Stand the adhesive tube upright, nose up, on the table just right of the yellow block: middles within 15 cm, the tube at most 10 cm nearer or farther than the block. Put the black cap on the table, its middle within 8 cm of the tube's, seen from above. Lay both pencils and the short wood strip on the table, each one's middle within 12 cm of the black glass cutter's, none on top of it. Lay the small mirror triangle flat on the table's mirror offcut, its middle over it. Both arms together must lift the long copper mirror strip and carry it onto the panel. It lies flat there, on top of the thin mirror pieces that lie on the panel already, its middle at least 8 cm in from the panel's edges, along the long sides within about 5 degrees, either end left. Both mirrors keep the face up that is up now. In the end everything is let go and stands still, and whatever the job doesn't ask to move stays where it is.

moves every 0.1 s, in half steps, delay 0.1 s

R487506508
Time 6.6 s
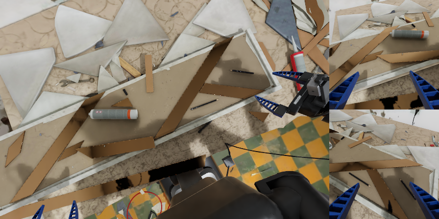C584 R589627284437558551561495579102e645592185 L410633179488558581599501514102e465627093

R474514516498502503500
R444528529495504507493
R423538542495504507493
R399546547493502507490
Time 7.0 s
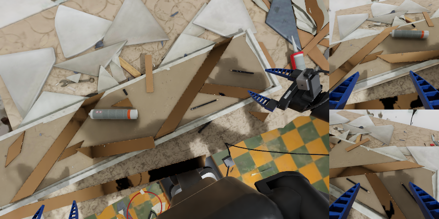C584 R585630289438557553564498577100e646591188 L410633179488558581599501514102e465627093

R392552552492504509494
R387554551492504509491
R388558549490504508493
R389560545489504505490
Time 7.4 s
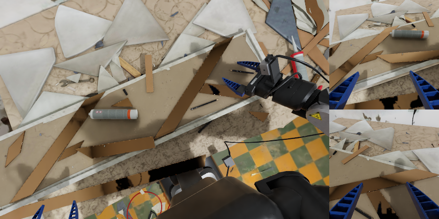C584 R562639303437555555568507573086e647582213 L410633179488558581599501514102e465627093

R384560549489506505493e454540641
R363556558491510506489e441596639
R347552567492512504492e421640635
R330552570492518502488e388676632
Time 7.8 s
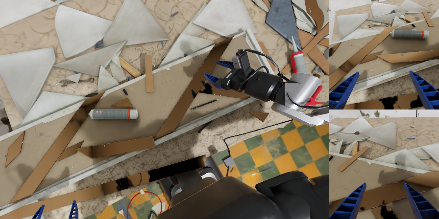C584 R549649308438557553571513569075e642584232 L410633179488558581599501514102e465627093

R307554569487520501492e349696632
R280552552485520497495e300692632
R265546535481520492500e262664620
R266530502477522484500e232612604
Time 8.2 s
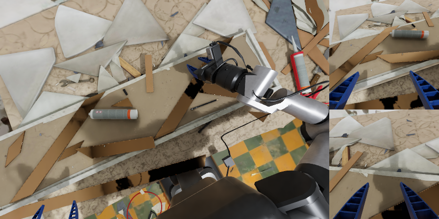C584 R527661321448563558582517555063e621612249 L410633179488558581599501514102e465627093

R292516478476524479500e230550574
R336504467478522475500
R375510470479524474500
R399512474481520478500
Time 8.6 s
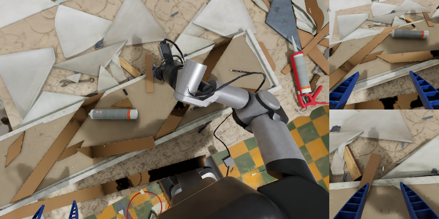C584 R495667318468578554592511538063e578624262 L410633179488558581599501514102e465627093

R422518480483518479500
R462524491489514485500
R486522495494508491500
R503516502498504496500
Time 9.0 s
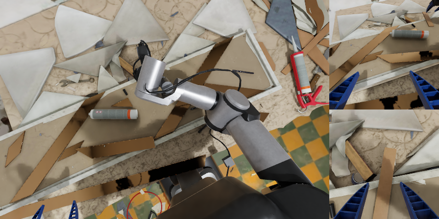C584 R479671314487588546597501524063e548615260 L410633179488558581599501514102e465627093

R500504500
hold
hold
R500510500
R501522498
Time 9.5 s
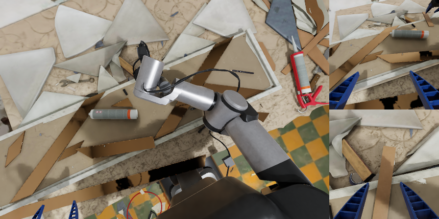C584 R479673314488588546597501524063e547615259 L410633179488558581599501514102e465627093

R503536495
R503544495
R503536495
R503526495499498497500
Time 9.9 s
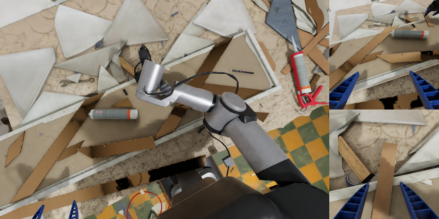C584 R479678314488588546597501524063e548617258 L410633179488558581599501514102e465627093

R501512498
R501506498
R498500499
R498500499
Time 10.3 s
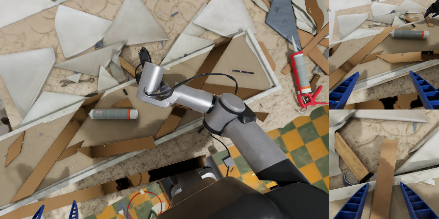C584 R479681313489588546597500524063e547618257 L410633179488558581599501514102e465627093

R500504500
R500506500
R500508500
R501508498
R501508498
R498508499
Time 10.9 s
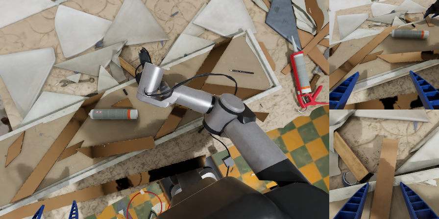C584 R479682313489588546597500524063e547619257 L410633179488558581599501514102e465627093

R498508499
R501506498
R501506498
R500508500
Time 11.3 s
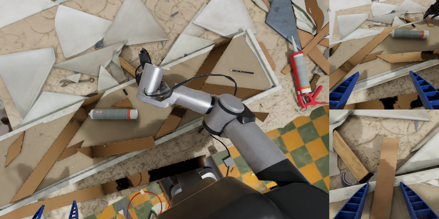C584 R479683313489588546597500525063e547619257 L410633179488558581599501514102e465627093

R501510498
R500500500
hold
hold
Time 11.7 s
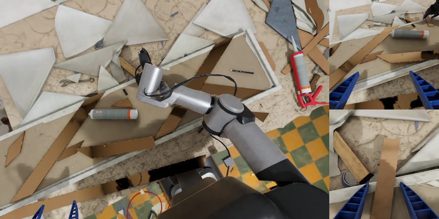C584 R479683314488588546597500525063e547619257 L410633179488558581599501514102e465627093

hold
R498500499500500500460
R498500499500500500460
R498500499502500501460
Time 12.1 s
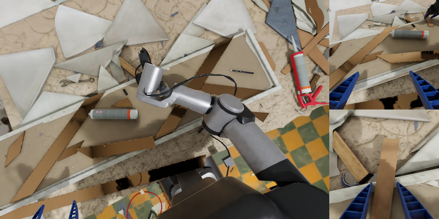C584 R479683314489588546597499524043e547619257 L410633179488558581599501514102e465627093

R500500500502500501464
R502500501500500500464
R502500501500500500464
hold
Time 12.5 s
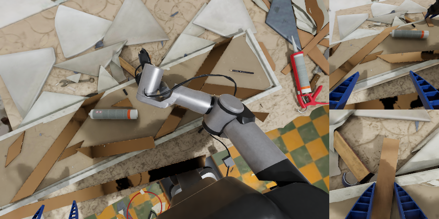C584 R479683313488588546597500525037e547619257 L410633179488558581599501514102e465627093

hold
hold
hold
R502488501500492500490
R500474500500482500490
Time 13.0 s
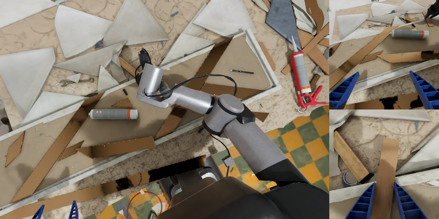C584 R479683313488588546597500526037e548619257 L410633179488558581599501514102e465627093

R506456499500466500490
R513444495500454500490
R541452490502446501490
R560466483501440503490
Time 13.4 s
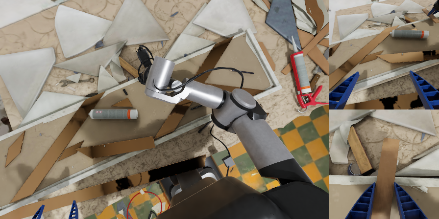C584 R481675312476588541586499551037e559618262 L410633179488558581599501514102e465627093

R585486478499438502490
R594494477502438501490e645474519
R604500469502438501490e645462508
R611502465501438498490
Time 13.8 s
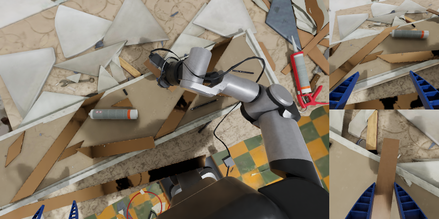C584 R497672306459588525553501585037e585617266 L410633179488558581599501514102e465627093

R613502449501444498490
R612500439500446500490
R611500423500450500490
R609500422500458500490
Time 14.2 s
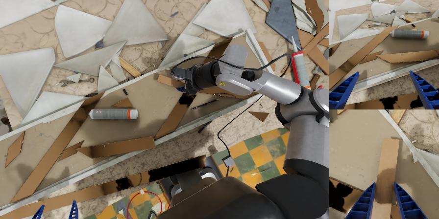C584 R517672296452588508516500599037e607611262 L410633179488558581599501514102e465627093

R605502414499462497490
R602502412499466497490
R599502405500468500490
R600504404500470500490
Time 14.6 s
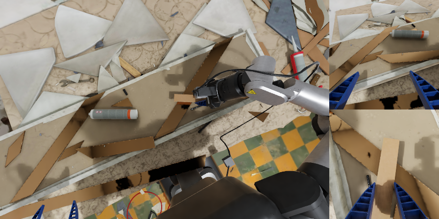C584 R540671277452587493483499599037e628598250 L410633179488558581599501514102e465627093

R600506401498472496490
R598504400498474496490e551450419
R597504397498474496490e555506392
R597502394498474499490
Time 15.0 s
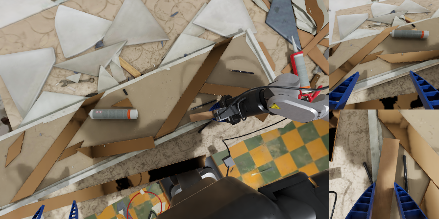C584 R559672257456588483462499593037e640585235 L410633179488558581599501514102e465627093

R594506399499476502490
R590510404499478502490
R566550429498486499490
R542588453498492499490e503510475
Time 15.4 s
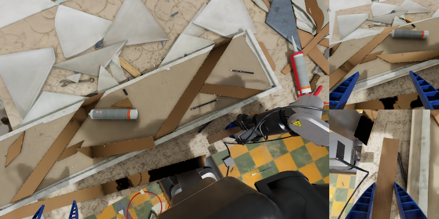C584 R576673239459588475446499584037e647590212 L410633179488558581599501514102e465627093

R518594474e498522511
R506586487
R497564501
R497546501
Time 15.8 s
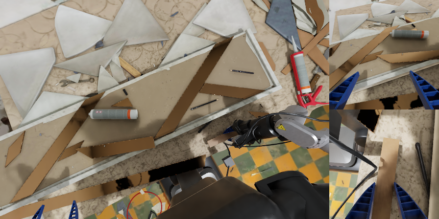C584 R581692233461588473443500582037e647594211 L410633179488558581599501514102e465627093

R496530502
R497522501
R498512503
R498504503
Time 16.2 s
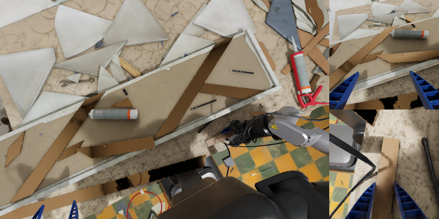C584 R581698233461588472443500582037e646598213 L410633179488558581599501514102e465627093

R498500503502500501514
R497500501502500501511
R497500501500500500510
hold
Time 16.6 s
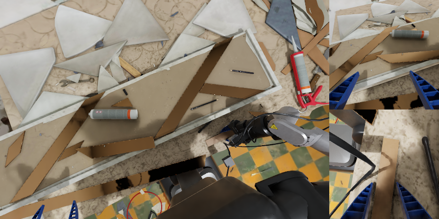C584 R581699233461588473443500582047e646599213 L410633179488558581599501514102e465627093

hold
hold
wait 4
R500482500
R500466500
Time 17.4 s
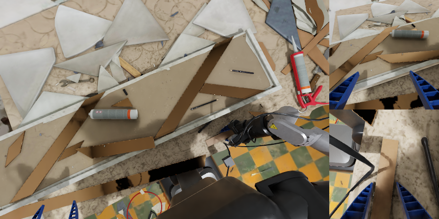C584 R581698234461588473443500582047e646598212 L410633179488558581599501514102e465627093

R500432500500504500500
R500408500
R481396516500508500500
R460392530497514501500
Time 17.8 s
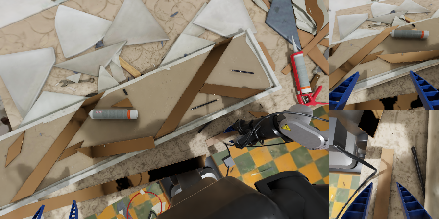C584 R580683234459587473446501584047e647590212 L410633179488558581599501514102e465627093

R425430553496514502495
R402468568493514503495
R391490573491514503494
R393498574492516502500
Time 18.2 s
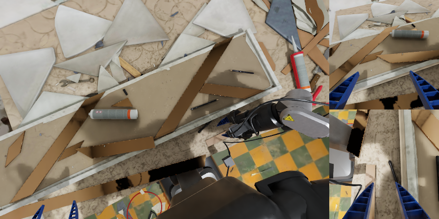C584 R563671244454585473457506590042e644586226 L410633179488558581599501514102e465627093

R396500574493518500495
R391500581493520500500e447596577
R363496586492526504494e437638571
R341492583493528507500e413634576
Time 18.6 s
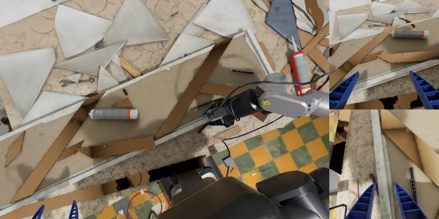C584 R546672257451583474470512595036e633588246 L410633179488558581599501514102e465627093

R340488570497530505495e402602571
R358488558498530503500
R368490547497534501500
R369492546498538499500
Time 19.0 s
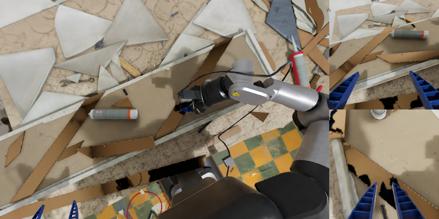C584 R517671271445582484495516599031e615607258 L410633179488558581599501514102e465627093

R367490537501542498500
R367490535502546497500
R367490527503546495500
R365490526503550495500
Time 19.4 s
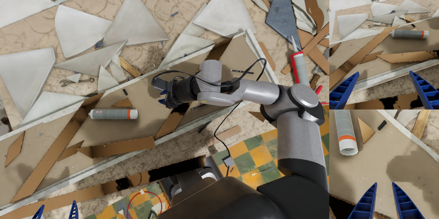C584 R492670281446584504530515594031e592614265 L410633179488558581599501514102e465627093

R363490522503550495500
R364492521505550493500
R373494522503550492500
R380496519503548492500
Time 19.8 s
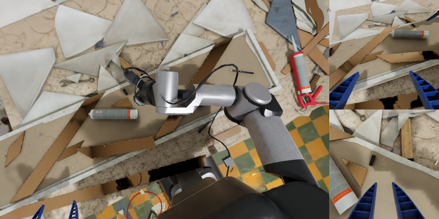C584 R466669287456586525564511576031e561614264 L410633179488558581599501514102e465627093

R409510515503540492500
R437522507503534492500
R471530507503524495500
R488526499501514498500
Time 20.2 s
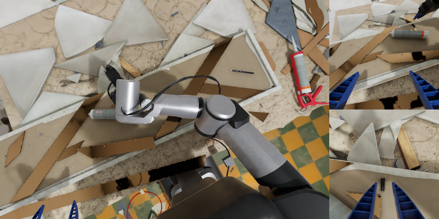C584 R450672290469587538583506555031e536609254 L410633179488558581599501514102e465627093

R500518500501506498500
R499506497
hold
hold
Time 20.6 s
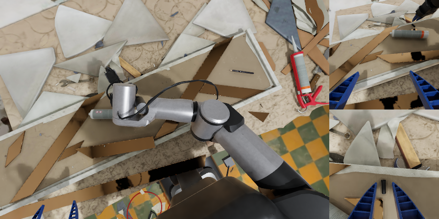C584 R449675290472587540586505551031e533609251 L410633179488558581599501514102e465627093

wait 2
R499518497500502500500
R503534495500504500500
R505540493498504499500
R503536495498504499500
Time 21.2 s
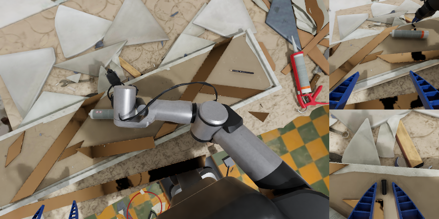C584 R449679290472587540586505550031e532610250 L410633179488558581599501514102e465627093

R502520497
R501508498
hold
hold
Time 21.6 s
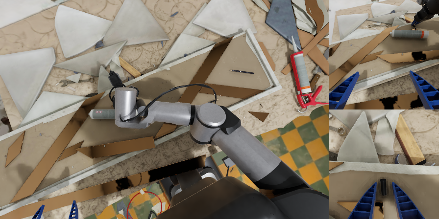C584 R450682289473587540587504549031e532612249 L410633179488558581599501514102e465627093

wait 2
R500502500
R500504500
R500508500
R503510499
R503510499
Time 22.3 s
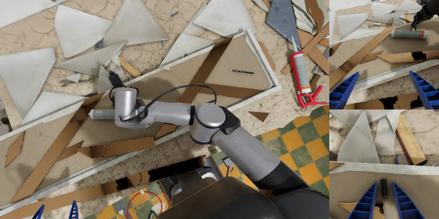C584 R449683289473587540587505549031e532612248 L410633179488558581599501514102e465627093

R500508500
R500500500
R500500500
hold
